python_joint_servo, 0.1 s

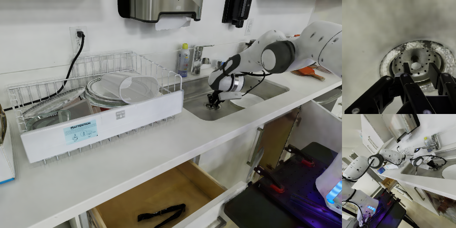R joints -14 78 -9 -61 21 158 -14, 757 -292 -137, 32 -10 -94, 35 94 2, 33. Camera -29 705 499, 66 -55 -50, -61 -79 7
arm.servo_j([-0.252, 1.358, -0.164, -1.069, 0.365, 2.761, -0.236])
arm.gripper.move(0.033)

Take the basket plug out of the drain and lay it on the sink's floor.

arm.servo_j([-0.258, 1.468, -0.185, -0.914, 0.344, 2.727, -0.204])
arm.gripper.move(0.034)
